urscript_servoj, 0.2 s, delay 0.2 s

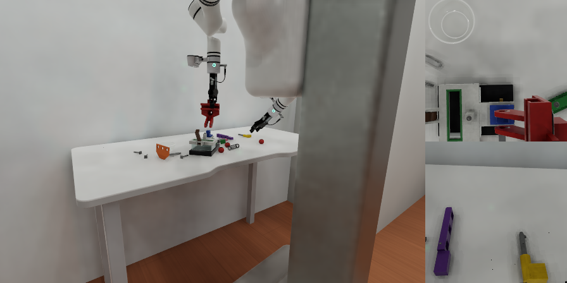R joints -9 99 -117 -90 5 24 33, 371 -304 50, 70 4 -71, 6 -100 0, 41. L joints -97 -117 -83 -30 -48 95 95, 370 -20 193, 0 1 -100, 62 -78 0, 23. Camera -428 576 273, 78 -58 -24, -60 -80 0
servoj([-0.1517, 1.7296, -2.0494, -1.5637, 0.0866, 0.4265, 0.5816]) # right
rq_move(87) # right
servoj([-1.6897, -2.0362, -1.4500, -0.5296, -0.8310, 1.6499, 1.6541]) # left
rq_move(161) # left

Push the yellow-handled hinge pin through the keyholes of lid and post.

servoj([-0.0340, 1.7720, -2.0354, -1.3960, 0.0954, 0.3718, 0.5887]) # right
rq_move(83) # right
rq_move(214) # left
